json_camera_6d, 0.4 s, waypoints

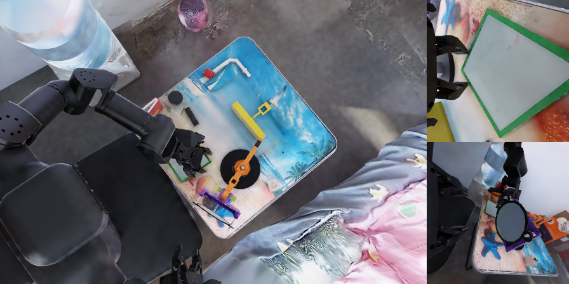R -85 349 1315, -6 -80 60, 72 38 58, 59. L -28 72 1486, 49 23 84, 25 -96 12, 58. Camera 1497, 0 -12 -99
{"right": {"position": [-0.085, 0.349, 1.315], "rotation": [0.689, -0.463, -0.558, 0.723, 0.378, 0.578], "gripper": 0.059}, "left": {"position": [-0.028, 0.072, 1.486], "rotation": [-0.836, -0.151, 0.528, 0.248, -0.962, 0.117], "gripper": 0.058}}

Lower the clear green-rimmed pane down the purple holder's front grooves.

{"right": {"position": [-0.085, 0.349, 1.315], "rotation": [0.688, -0.464, -0.558, 0.723, 0.377, 0.579], "gripper": 0.060}, "left": {"position": [-0.048, 0.063, 1.488], "rotation": [-0.849, -0.107, 0.517, 0.196, -0.973, 0.120], "gripper": 0.057}}
